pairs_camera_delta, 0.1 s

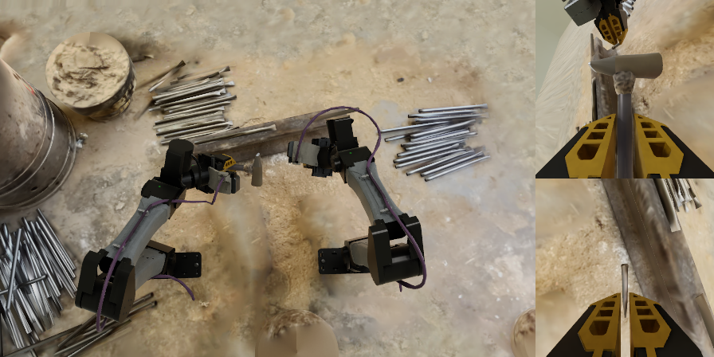R 106 -57 1209, -49 -5 87, 11 -99 1, 6. L -95 -29 1166, 75 -20 63, -3 94 34, 17. Camera 1248, 0 -25 -97

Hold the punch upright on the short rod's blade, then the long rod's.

R: position x=+15 y=+15 z=+5 rotation rx=-2.5 ry=+9.4 rz=-3.4 grip=-6 | L: position x=+6 y=+36 z=+16 rotation rx=-11.5 ry=+1.0 rz=+0.3 grip=-17
